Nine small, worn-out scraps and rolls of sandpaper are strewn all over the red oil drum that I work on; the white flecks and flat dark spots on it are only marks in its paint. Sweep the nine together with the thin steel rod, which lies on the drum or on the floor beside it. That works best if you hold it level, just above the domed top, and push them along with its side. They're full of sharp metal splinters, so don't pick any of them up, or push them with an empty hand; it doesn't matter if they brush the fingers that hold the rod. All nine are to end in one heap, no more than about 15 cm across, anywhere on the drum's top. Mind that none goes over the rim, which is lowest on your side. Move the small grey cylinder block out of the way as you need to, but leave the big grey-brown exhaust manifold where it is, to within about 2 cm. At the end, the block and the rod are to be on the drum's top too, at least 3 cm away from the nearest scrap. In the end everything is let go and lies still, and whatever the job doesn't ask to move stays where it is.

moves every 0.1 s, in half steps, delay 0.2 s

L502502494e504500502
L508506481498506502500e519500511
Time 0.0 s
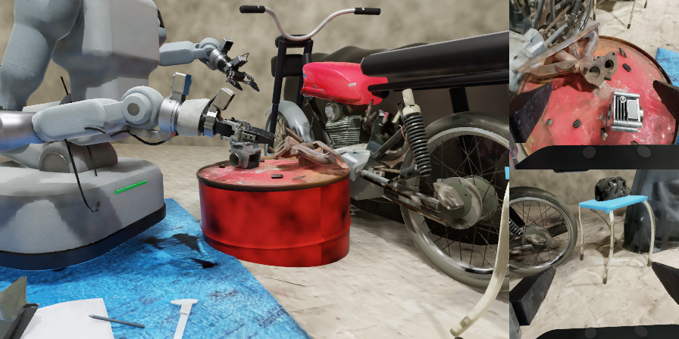C510 R517518444597523489489500401102e355516463 L500489614561560448437497422102e365454653

L513514459496514506500e540500525
L519522441493520508500e562500535
L520528423493526510500e577498540
L519534409493530514500e597492544
L516540401495534516500e613486543
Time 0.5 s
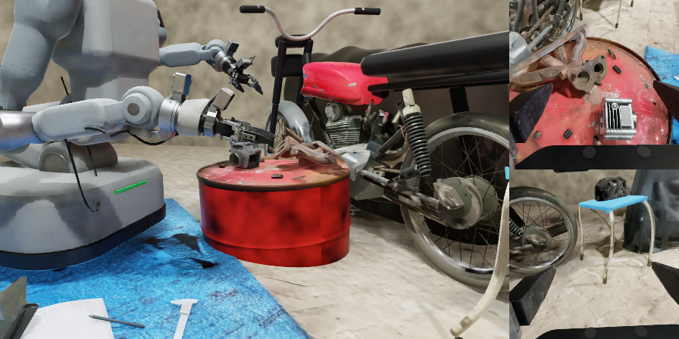C510 R517518444597523489489500401102e355516463 L503493605552561440429492430102e374453657

L508548398499536518500e627480538
L502554398502538520500e638470531
L493558403508540523500e649460519
L484564415514540523500e654450506
L479566432518538521500e653438492
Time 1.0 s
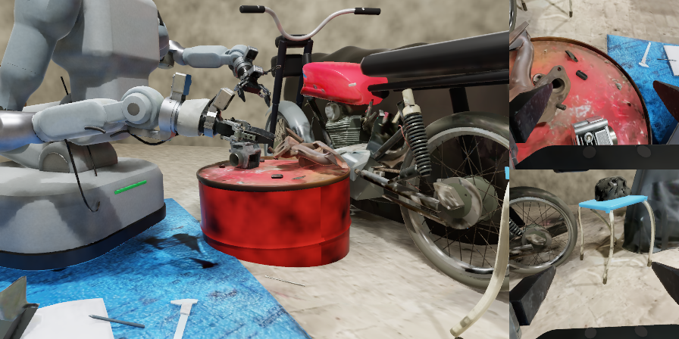C510 R517518444597523489489500401102e355516463 L505505577517567427412477459102e409446666

L478568452524536522500e650428477
L480568474531534520500e645420461
L482564495535532519500e634416446
L494556524539528513500e619406435
L505546540541522509500e604404426
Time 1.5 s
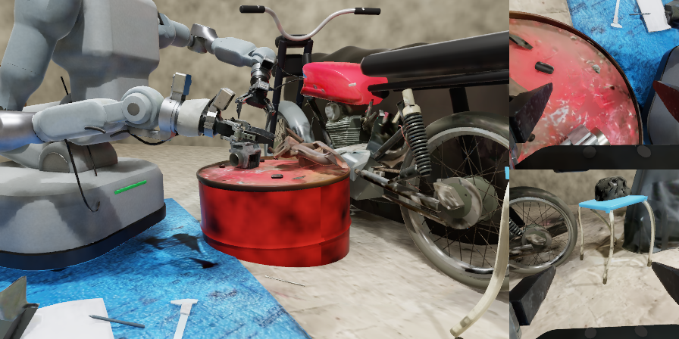C510 R517518444597523489489500401102e355516463 L499520565484580442407468481102e443431661

L512534555542518507500e588408418
L523520566542516503500e573414415
L531510569540514501500e559420416
L535498567536510499500e544430421
L535492561530508496500e531440430
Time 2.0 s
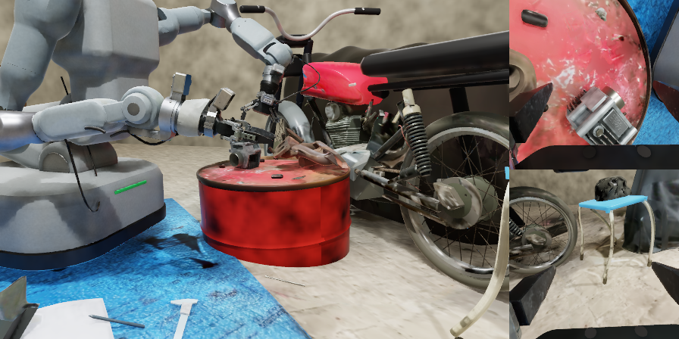C510 R517518444597523489489500401102e355516463 L502529578470594481406468487102e468407641

L532488551524506496500e521452441
L523488538518504497500e513466457
L514490525512500499500e508480475
L507496511e503492490
L502498504
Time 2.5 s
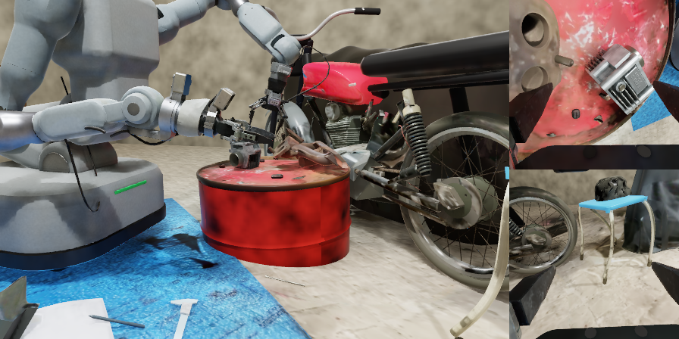C510 R517518444597523489489500401102e355516463 L509527589472596501405472485102e474395627

hold
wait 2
R499512508502500502500 L490502503500496498488
R499524516502498504500 L482504505502492494488
R497554536507494513500e496494478 L471506506503486492491e480474502
R496576550513490517500e496492470 L470504504503484490500e478466498
